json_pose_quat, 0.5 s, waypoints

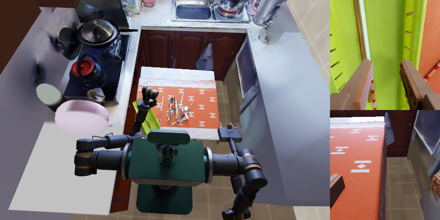R 358 -424 88, 94 1 -34, 1 -100 -2, 72. L 456 160 82, 4 2 -100, 41 -91 0, 22. Camera -177 9 1243, 48 1 -88, 4 -100 1
{"right": {"position": [0.358, -0.424, 0.088], "rotation": [0.010, -0.819, 0.003, -0.574], "gripper": 0.072}, "left": {"position": [0.456, 0.160, 0.082], "rotation": [0.006, -0.977, -0.212, -0.021], "gripper": 0.022}}

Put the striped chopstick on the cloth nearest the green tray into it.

{"right": {"position": [0.357, -0.425, 0.086]}, "left": {"position": [0.510, 0.062, 0.042], "rotation": [0.002, -0.999, 0.043, -0.005], "gripper": 0.020}}
